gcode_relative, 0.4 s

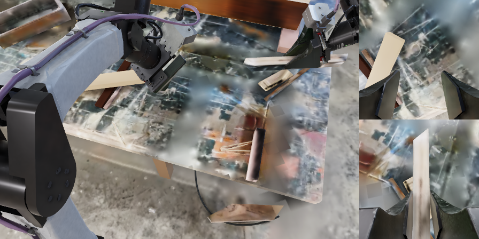R 502 -118 95, -7 88 -46, 98 13 11, 24. L 431 217 107, 39 -34 -85, -78 -62 -11, 64. Camera 45 115 624, 46 7 -89, 6 -100 -4

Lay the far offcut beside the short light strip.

T1 G91 G1 X0.3 Y0.2 Z-0.8 A0.0 B0.0 C0.0 S0.0
T2 G91 G1 X51.1 Y92.6 Z-6.4 A3.7 B-0.2 C-16.0 S70.6
